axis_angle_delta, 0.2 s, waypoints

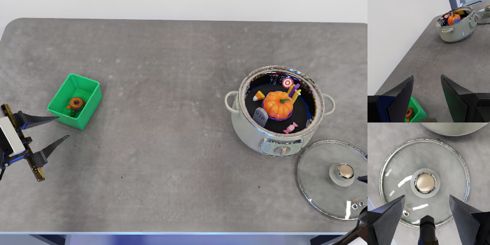R 263 -495 111, 20 31 -93, 85 -53 1, 66. L 292 239 277, 61 -71 -35, -78 -45 -44, 42. Camera -39 -15 904, 48 -2 -88, -1 -100 1

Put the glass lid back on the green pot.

right position: 0.2 1.4 -2.4; rotation: 0.48 -0.61 0.63 0.8; gripper: 6.6
left position: 0.0 0.0 0.0; rotation: 0.64 0.20 0.74 0.5; gripper: 4.3
